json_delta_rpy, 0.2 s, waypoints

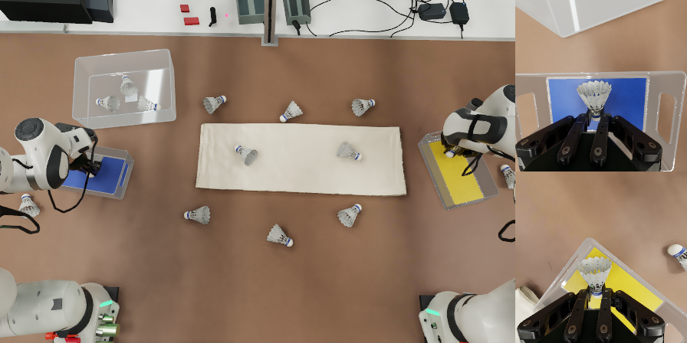R 514 -605 40, -2 0 -100, -57 -82 1, 24. L 427 590 36, 0 0 -100, -15 -99 0, 22. Camera 11 14 1241, 33 2 -94, 2 -100 -1

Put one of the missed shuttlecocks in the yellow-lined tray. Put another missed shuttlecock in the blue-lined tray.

{"right": {"position": {"x": 4.2, "y": -1.6, "z": -6.3}, "rotation": {"roll": 0.1, "pitch": -0.8, "yaw": 1.2}, "grip": 0.42}, "left": {"position": {"x": 6.3, "y": 1.7, "z": -6.3}, "rotation": {"roll": -0.1, "pitch": -0.3, "yaw": -0.8}, "grip": 0.43}}
